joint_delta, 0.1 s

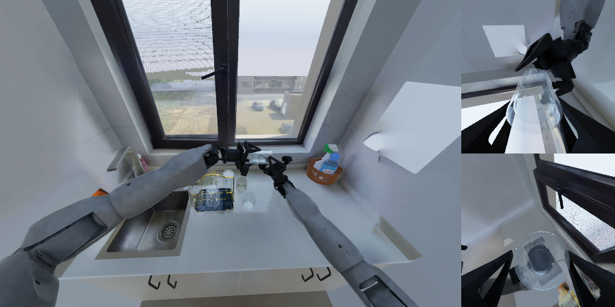R joints -22 -26 27 86 -97 -12 61, 624 -99 320, 22 58 79, 84 30 -45, 89. L joints 60 43 -65 -99 -21 -25 17, 625 -59 326, 24 -95 -20, 0 20 -98, 66. Torso joints -310. Base. Camera 152 60 674, 82 0 -58, 0 -100 0

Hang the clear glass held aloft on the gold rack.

R500500500500500500507501 L500501501497503500500489 B500500500
